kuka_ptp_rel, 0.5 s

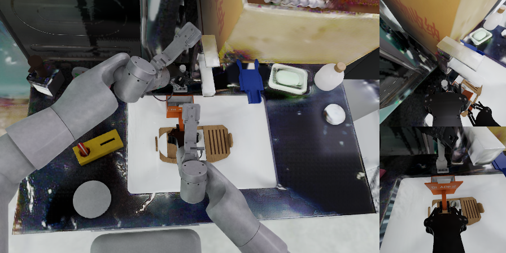R joints 9 23 -40 -109 59 36 -58, 472 -112 140, 76 0 -65, 0 -100 0, 14. L joints -75 9 84 -61 -81 40 9, 606 -110 245, 50 -49 -71, -71 -70 -1, 17. Camera 161 -5 1012, 34 -14 -93, -7 -99 13

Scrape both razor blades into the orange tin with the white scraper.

R: GRIP(0.0)
L: PTP_REL {A1 1.68, A2 2.90, A3 -1.29, A4 -7.43, A5 -2.16, A6 0.91, A7 5.71}
L: GRIP(0.0)
